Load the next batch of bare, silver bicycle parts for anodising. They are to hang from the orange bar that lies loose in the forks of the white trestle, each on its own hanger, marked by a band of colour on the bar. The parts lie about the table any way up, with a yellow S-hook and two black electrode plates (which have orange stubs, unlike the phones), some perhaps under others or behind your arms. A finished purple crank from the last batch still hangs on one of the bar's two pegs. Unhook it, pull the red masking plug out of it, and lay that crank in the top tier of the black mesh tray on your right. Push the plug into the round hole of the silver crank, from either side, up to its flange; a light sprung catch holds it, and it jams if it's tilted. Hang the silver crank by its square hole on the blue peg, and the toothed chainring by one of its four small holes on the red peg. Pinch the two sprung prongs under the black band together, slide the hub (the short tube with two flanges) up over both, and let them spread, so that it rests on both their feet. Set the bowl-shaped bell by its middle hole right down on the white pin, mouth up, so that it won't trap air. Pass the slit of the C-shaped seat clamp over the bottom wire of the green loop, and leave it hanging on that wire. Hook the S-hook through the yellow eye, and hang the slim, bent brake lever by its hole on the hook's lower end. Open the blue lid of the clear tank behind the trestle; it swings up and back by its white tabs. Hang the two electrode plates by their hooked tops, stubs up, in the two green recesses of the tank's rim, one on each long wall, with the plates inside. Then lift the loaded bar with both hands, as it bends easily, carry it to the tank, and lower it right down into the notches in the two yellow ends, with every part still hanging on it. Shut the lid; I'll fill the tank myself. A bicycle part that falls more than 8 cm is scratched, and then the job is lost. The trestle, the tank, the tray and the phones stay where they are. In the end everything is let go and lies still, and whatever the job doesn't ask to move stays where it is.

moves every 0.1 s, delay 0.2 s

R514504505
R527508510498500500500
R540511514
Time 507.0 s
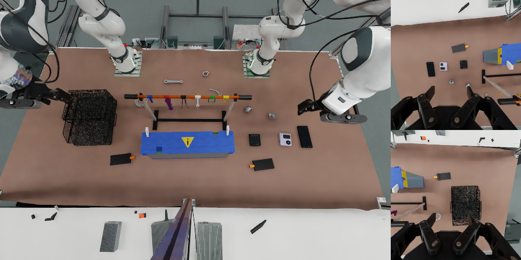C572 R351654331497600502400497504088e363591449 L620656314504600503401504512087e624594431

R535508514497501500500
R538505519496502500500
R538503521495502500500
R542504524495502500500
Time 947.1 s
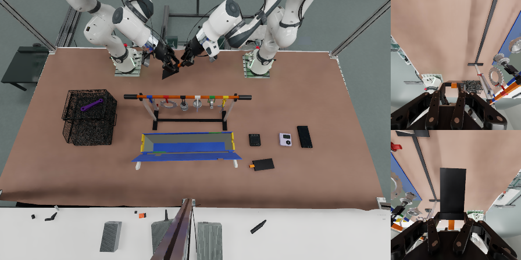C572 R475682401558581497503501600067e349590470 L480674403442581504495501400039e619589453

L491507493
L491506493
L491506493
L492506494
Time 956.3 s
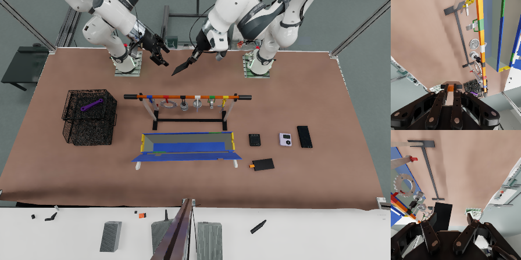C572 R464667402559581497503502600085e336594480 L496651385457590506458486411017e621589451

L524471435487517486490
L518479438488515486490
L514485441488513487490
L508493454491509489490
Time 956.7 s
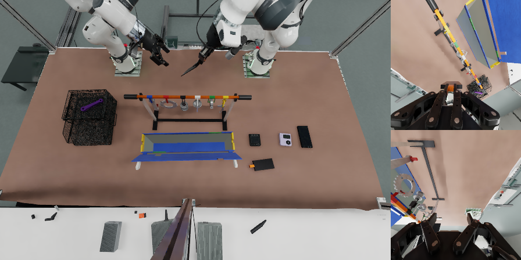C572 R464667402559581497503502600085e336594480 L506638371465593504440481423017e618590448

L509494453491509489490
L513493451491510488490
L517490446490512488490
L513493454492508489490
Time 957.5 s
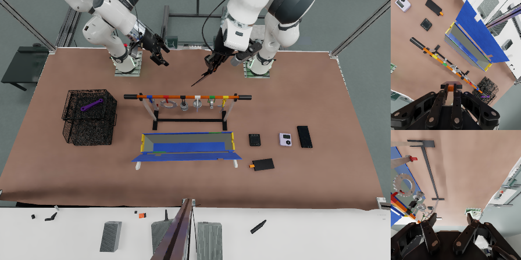C572 R464667402559581497503502600085e336594480 L514630351475597498421479442017e605594441

L517505439489513486490
L515507443490512487490
L513513443489513487490
L513518443489514486490
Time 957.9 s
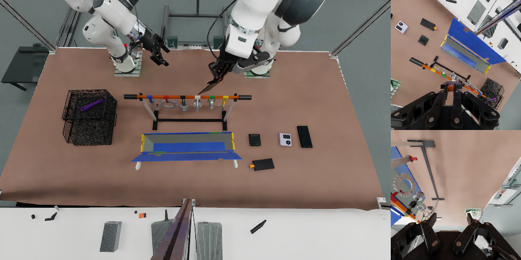C572 R464667402559581497503502600085e336594480 L520628338481598492413480456017e599597435

L512520448490513487490
L510526448490513487490
L509531447489513487490
L508534448489513488490
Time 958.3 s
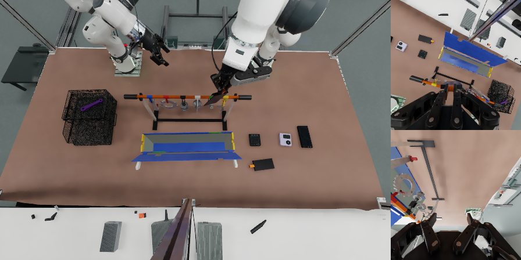C572 R464667402559581497503501600085e336594480 L523632326487598487406484471017e594601430

L505540452489512488490
L504545456490512489490
L504549460491512489490e493509490
L504540470493509491490e495507492
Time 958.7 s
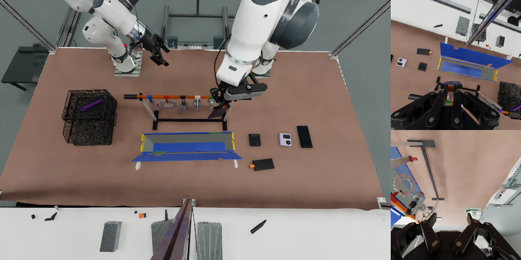C572 R464667402559581497503501600085e336594480 L524641315493597479402489485017e591604427

L502541474494508492490
L501543475494508493490
L501549474493509492490
L501541478495507493490
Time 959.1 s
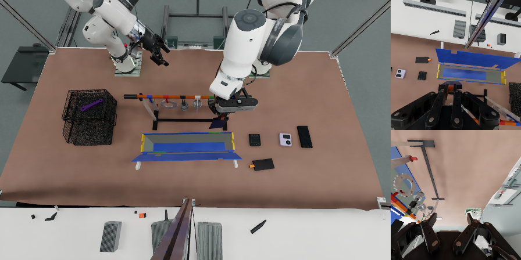C572 R464667402559581497503502600085e336594480 L524651308496596474400494495017e590605426

L502545485496505494490
L502547489497502495490
L503546492497501496490
L503551494498501496490
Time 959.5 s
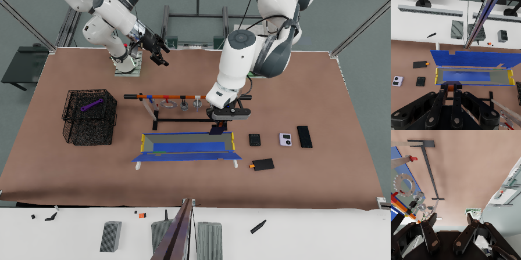C572 R464667402559581497503502600085e336594480 L523662305497596471400496500017e590605426

L503550496498501496490
L503548496498500496490
L503536496498500496490
L503531496497500496490
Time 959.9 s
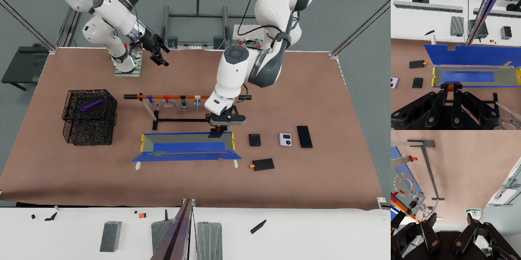C572 R464667402559581497503502600085e336594480 L523675305497596471400497501017e589605426

L503527496497500496490
L503526497497499497490
L503524498498499497490
L503521497498499497490
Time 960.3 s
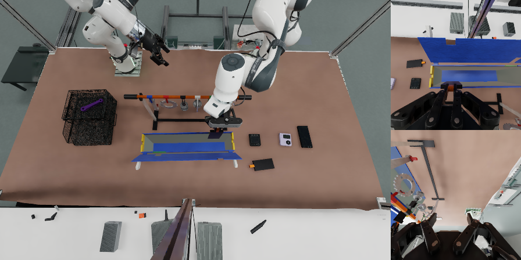C572 R464667402559581497503502600085e336594480 L523682306497596471400498502017e589605427

L503518497498498497490
L503517497497498497490
L503517496497498497490
L503517497497498497490
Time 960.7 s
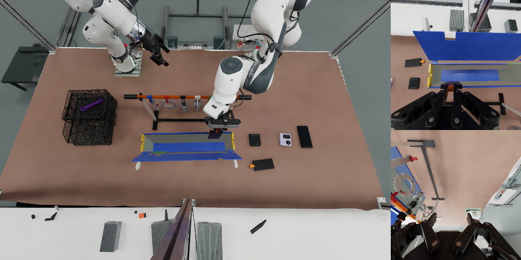C572 R464667402559581497503502600085e336594480 L523686307497596471400498503017e589605427

L503515496498498497490
L504511495498498497490
L503509494498498498490
L503507494497498498490
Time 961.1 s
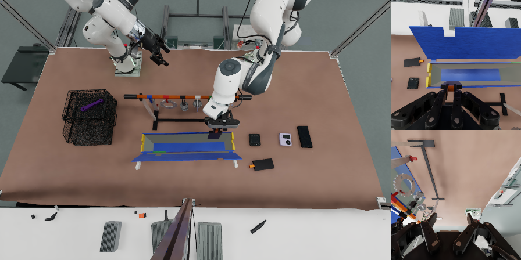C572 R464667402559581497503502600085e336594480 L523688308497596471400498503017e588605427

L503507494497498498490
L503507494498498498490
L503507496498498498490
L501505496
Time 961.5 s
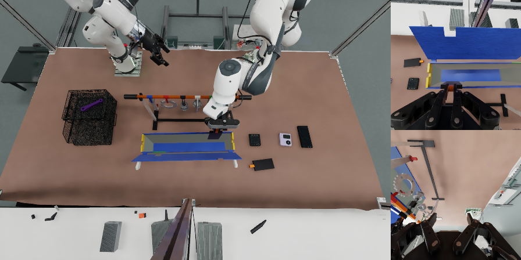C572 R464667402559581497503502600085e336594480 L524689307498595470400499502017e588605427

L500504496
L499502497
L499501498
L499500498
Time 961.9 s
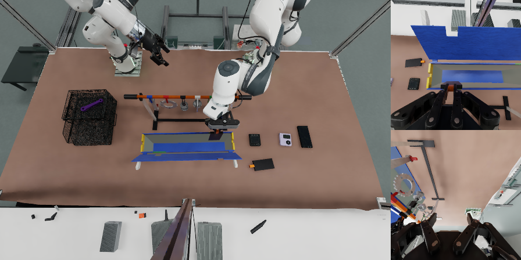C572 R464667402559581497503502600085e336594480 L524690307499595469400500501017e588606427

L499499498
L499499498
L499499498
L499499498
L500499498
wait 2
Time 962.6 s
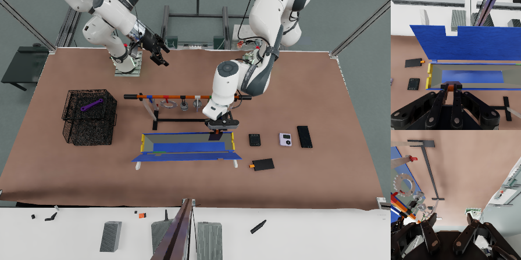C572 R464667402559581497503502600085e336594480 L524690307499595469400500501017e588606427

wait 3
L501503504
L501505508
L501507511
L501508512
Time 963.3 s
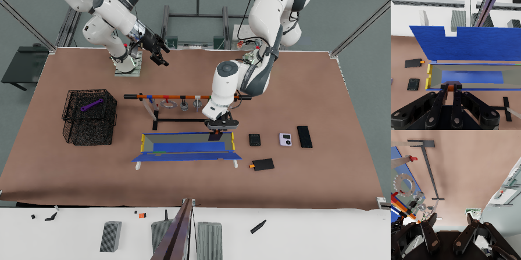C572 R464667402559581497503502600085e336594480 L524691306500595468400500501017e587606427

L501509513
L501510512
L502510511
L503510511
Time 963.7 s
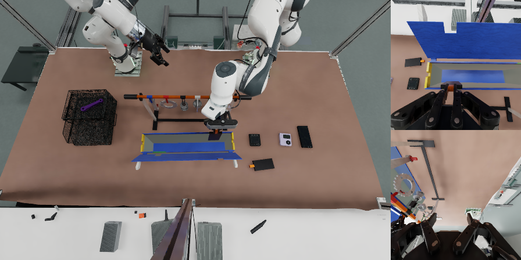C572 R464667402559581497503502600085e336594480 L523693308500595469400501500017e587606427

L503507510
L503504509
L502502509
L502500508
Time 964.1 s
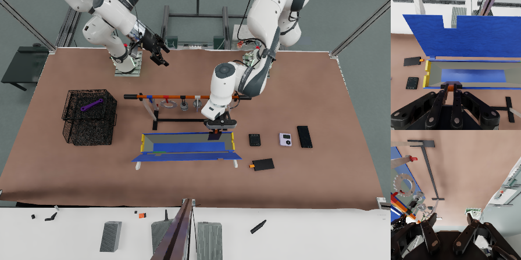C572 R464667402559581497503501600085e336594480 L523695309500595469400501500017e587606428

L502500508
L503498508
L503497507
L502497505
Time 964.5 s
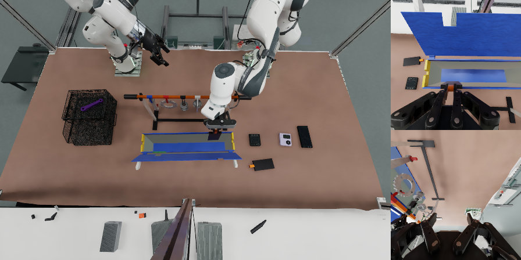C572 R464667402559581497503501600085e336594480 L523696309500595468400500501017e587606428

L502497503
hold
hold
hold
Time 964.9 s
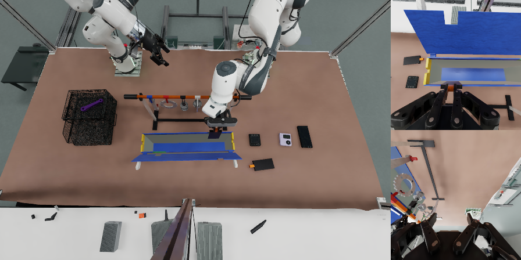C572 R464667402559581497503502600085e336594480 L524695311499595468400500501017e588604429

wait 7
L499504499
L499507499
L499508499
L499508499
L499508499
L498507499
L498506499
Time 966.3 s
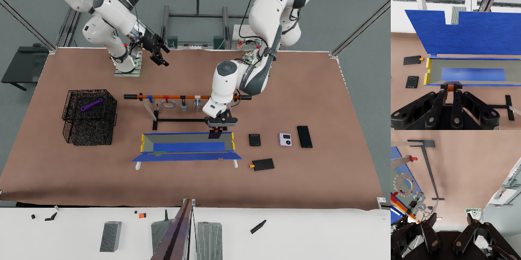C572 R464667402559581497503502600085e336594480 L524695311499595468400500501017e589604429

L498506499
L498504499
L498502499
L498500499
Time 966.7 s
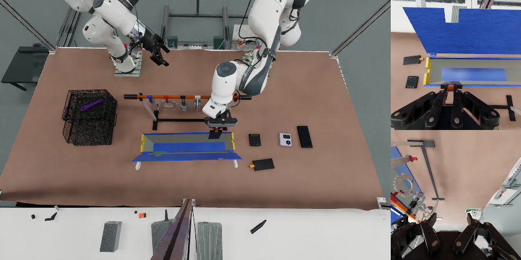C572 R464667402559581497503502600085e336594480 L524697311500595469400500501017e588605429

L498498499
L498498499
L498498499
L498498499
L498498499
L498498499
L499498499
L499498499
hold
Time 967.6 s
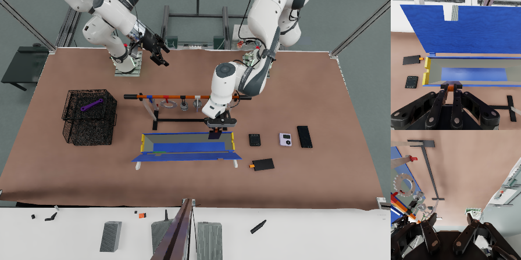C572 R464667402559581497503502600085e336594480 L524697311500595468400500501017e588605429

hold
hold
hold
L501503499
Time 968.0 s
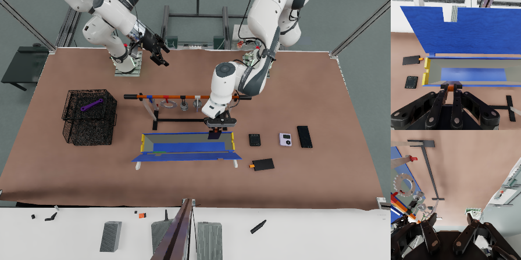C572 R464667402559581497503502600085e336594480 L523697311500595469400500501017e588605429

L501506499
L502507499
L502507499
L502506499
L502505499
L501504499
L501504499
L501503499
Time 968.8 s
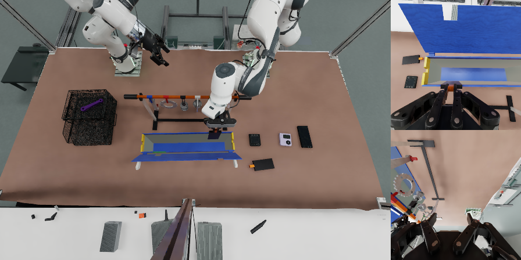C572 R464667402559581497503502600085e336594480 L524698311500595469400500501017e587605429

hold
hold
hold
hold
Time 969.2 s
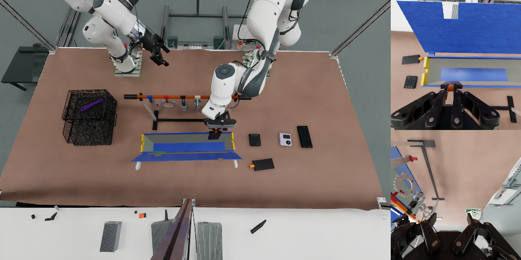C572 R464667402559581497503502600085e336594480 L524699311500595469400500500017e587605429

L500502500
L500505500
L500506500
L501505500
L500503500
hold
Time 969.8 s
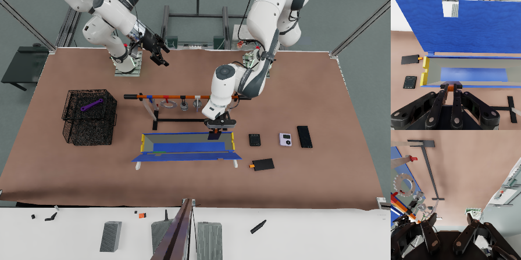C572 R464667402559581497503502600085e336594480 L524700311500595468400500501017e587606428

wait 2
L500503500
L500506500
L500506500
L500505500
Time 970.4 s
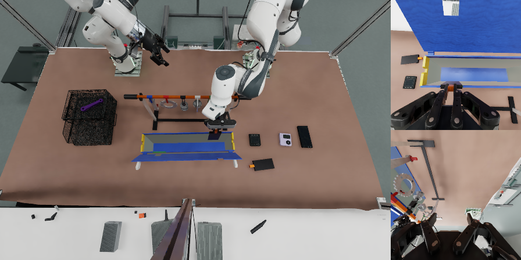C572 R464667402559581497503502600085e336594480 L524701311500595468400500501017e587606428

L500503500
L500503500
L500503500
L500503500
L500503500
L500503500
L500503500
L500503500
L500503500
L500503500
L500503500
L500503500
L500503500501501500519
L500503500501501500519
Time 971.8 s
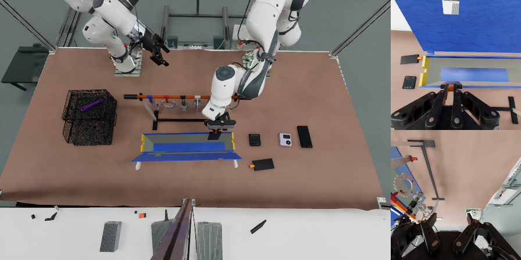C572 R464667402559581497503502600085e336594480 L524701311499595468400500501017e587606428

L500503501501501500519
L500502500500500500511
L500497501
L500497501
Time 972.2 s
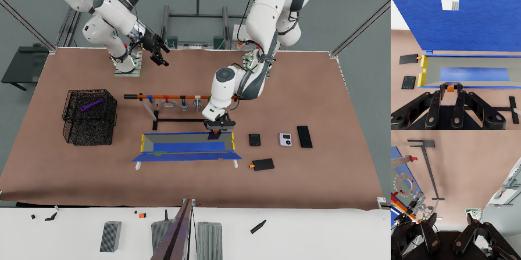C572 R464667402559581497503502600085e336594480 L524703310499595469400499501036e587606428

L500497501
L500497501
L500497502
L500497502
L500497502
L500487505
L500477508
L500459514
L502443520
L505450518
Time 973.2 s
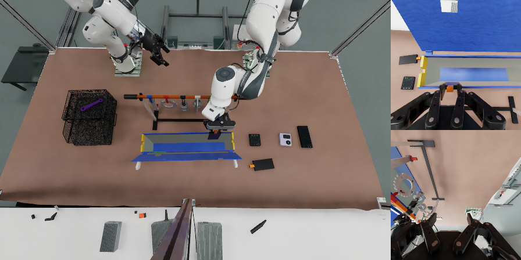C572 R464667402559581497503502600085e336594480 L523700311498595469400499502036e588605429

L508463513
L510481508500498497500
L510493504500498497500
L509497503500498496500
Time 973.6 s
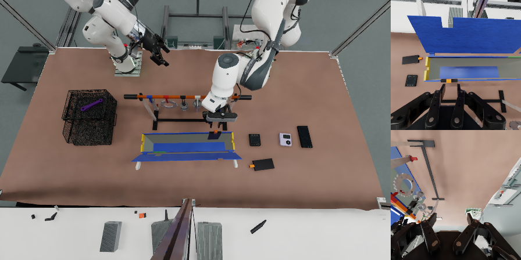C572 R464667402559581497503502600085e336594480 L522688315496595469400497503036e591602432

L508497502499498497500
L506497502499498497500
L504497502
L502497502
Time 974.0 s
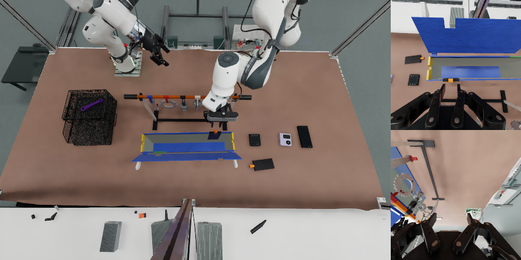C572 R464667402559581497503502600085e336594480 L523688315499595469400499502036e591602432

L501498502
L501498501
L501498501
hold
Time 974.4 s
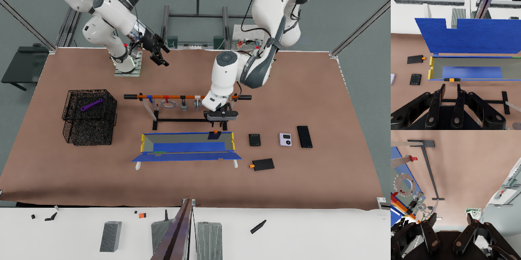C572 R464667402559581497503502600085e336594480 L524688315500595469400500501036e591601432

hold
hold
hold
hold
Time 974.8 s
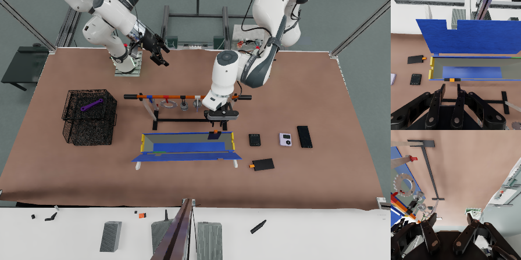C572 R464667402559581497503502600085e336594480 L524687315500595469400500501036e592601433

hold
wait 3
L513500495501495502500
L528501490502489503500
L534501488503486503500
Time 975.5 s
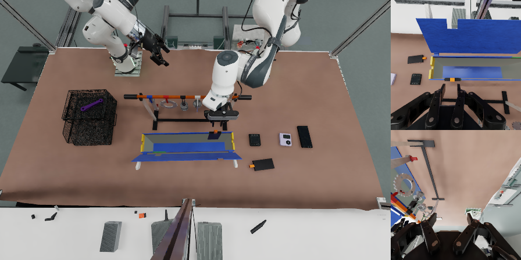C572 R464667402559581497503502600085e336594480 L525688315500595469400500500036e592601432

L541503486504483504500
L541504486504481506500
L532505489504484506500
L532507488504483506500
